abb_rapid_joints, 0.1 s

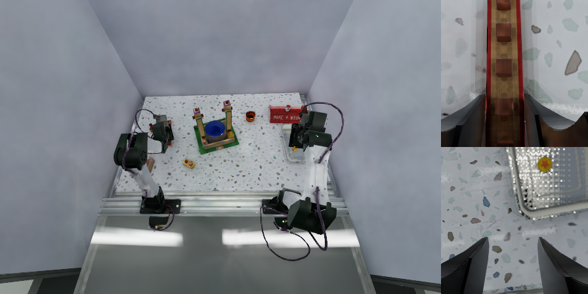R joints -15 58 62 -55 -5 -6, 243 -356 205, 63 -9 -77, -14 -99 1, 42. L joints 1 106 40 36 -7 -2, 437 331 20, 86 14 -49, 16 -99 -1, 32. Camera -208 -47 932, 51 5 -86, 1 -100 -5
T_ROB_R: MoveAbsJ [-15.1,58.1,62.5,-55.5,-4.5,-6.0], vmax, fine, tool0;
T_ROB_R: g_MoveTo 42.5;
T_ROB_L: MoveAbsJ [1.0,106.1,39.8,35.7,-7.2,-2.5], vmax, fine, tool0;
T_ROB_L: g_MoveTo 31.7;

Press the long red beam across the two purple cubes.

T_ROB_R: MoveAbsJ [-14.8,58.3,62.7,-55.1,-4.7,-5.8], vmax, fine, tool0;
T_ROB_R: g_MoveTo 46.7;
T_ROB_L: MoveAbsJ [1.0,105.5,39.9,35.0,-7.5,-2.1], vmax, fine, tool0;
T_ROB_L: g_MoveTo 0.2;
